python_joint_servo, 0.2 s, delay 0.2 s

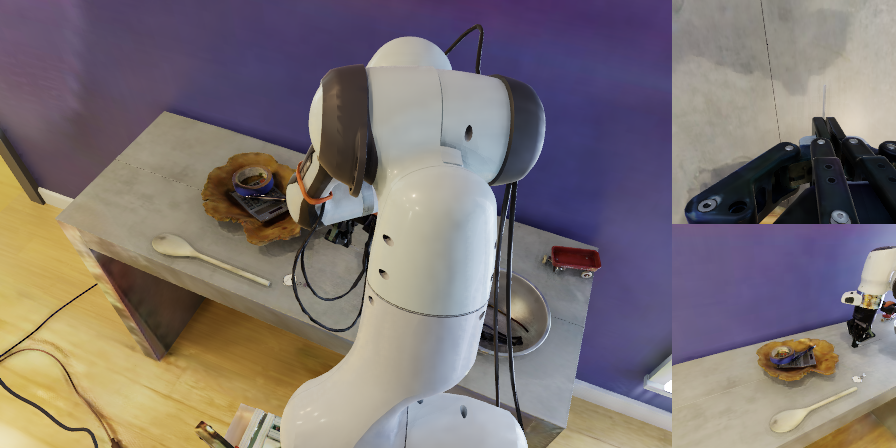R joints 12 26 12 -131 -17 158 -41, 477 232 60, 2 0 -100, -98 18 -2, 6. Camera -188 -1 988, 59 22 -78, 35 -94 -1
arm.servo_j([0.207, 0.461, 0.213, -2.280, -0.294, 2.756, -0.711])
arm.gripper.move(0.006)

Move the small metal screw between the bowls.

arm.servo_j([0.239, 0.602, 0.181, -2.178, -0.318, 2.770, -0.693])
arm.gripper.move(0.000)
